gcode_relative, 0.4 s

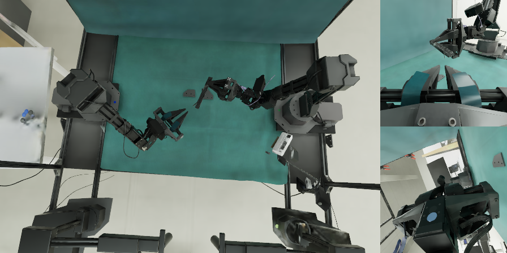R 59 -49 174, 33 94 -1, -1 -1 -100, 7. L -69 50 166, 67 -74 0, -74 -67 -4, 9. Camera -313 13 1048, 21 1 -98, 6 -100 0

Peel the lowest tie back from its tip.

T1 G91 G1 X0.1 Y0.4 Z0.2 A0.0 B0.0 C0.0 S0.0
T2 G91 G1 X-0.6 Y0.4 Z-0.3 A0.0 B0.0 C0.0 S8.5
